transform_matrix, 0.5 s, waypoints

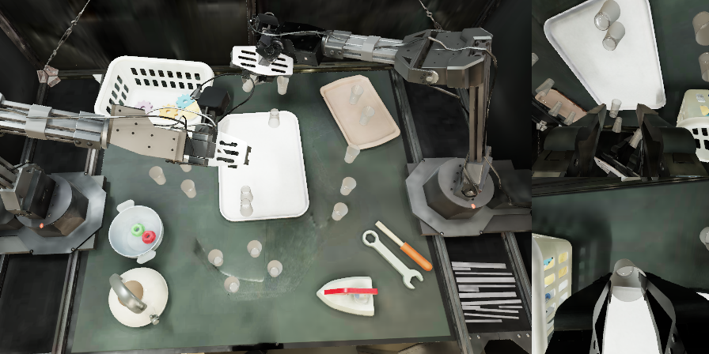R 318 4 99, 28 31 -91, 2 -95 -32, 31. L 63 58 163, 38 -32 -87, 32 93 -21, 45. Camera -295 -3 842, 41 -2 -91, -5 -100 0
right matrix: 0.961 0.017 0.276 0.318 -0.073 -0.947 0.313 0.004 0.267 -0.321 -0.909 0.099; gripper: 0.031
left matrix: -0.870 0.318 0.376 0.063 0.199 0.925 -0.323 0.058 -0.451 -0.206 -0.868 0.163; gripper: 0.045

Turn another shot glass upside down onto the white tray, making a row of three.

right matrix: 0.964 0.016 0.266 0.308 -0.118 -0.869 0.481 -0.004 0.239 -0.495 -0.835 0.141; gripper: 0.022
left matrix: -0.756 0.522 0.394 0.120 0.293 0.809 -0.509 0.097 -0.585 -0.270 -0.765 0.210; gripper: 0.046
